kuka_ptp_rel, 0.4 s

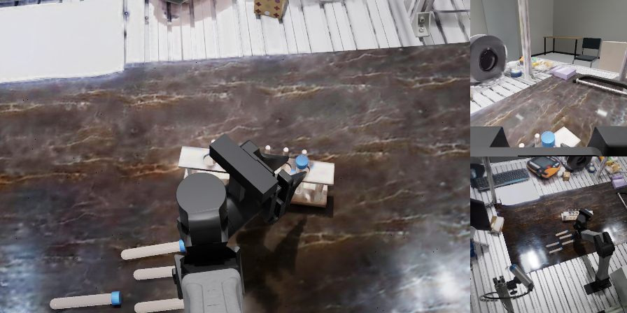R joints 3 121 66 51 54 3, 523 -113 107, 62 -78 -5, -78 -62 0, 33. Camera 149 6 805, 50 -5 -86, -9 -100 0

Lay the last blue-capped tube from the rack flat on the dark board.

PTP_REL {A1 -1.03, A2 1.37, A3 1.21, A4 0.23, A5 -1.01, A6 -0.10}
GRIP(33.1)
